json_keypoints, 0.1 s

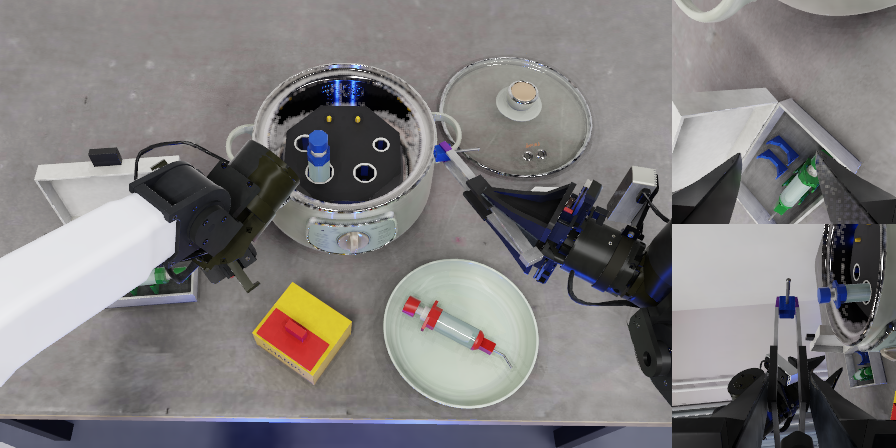R 303 -136 234, 51 86 -6, -10 -1 -100, 24. L 320 183 130, 46 32 -83, -61 -56 -56, 45. Camera -1 5 754, 47 2 -88, 4 -100 0
{"right": {"points": [241.9, -238.8, 240.8, 305.4, -135.7, 255.3, 301.2, -136.3, 211.8]}, "left": {"points": [264.0, 145.0, 229.1, 299.5, 164.8, 111.5, 339.5, 201.6, 148.0]}}

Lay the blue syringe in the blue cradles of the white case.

{"right": {"points": [240.6, -239.1, 242.4, 302.8, -135.7, 251.5, 299.9, -136.0, 219.9]}, "left": {"points": [270.2, 130.9, 245.2, 316.1, 135.5, 129.4, 349.6, 182.8, 164.3]}}
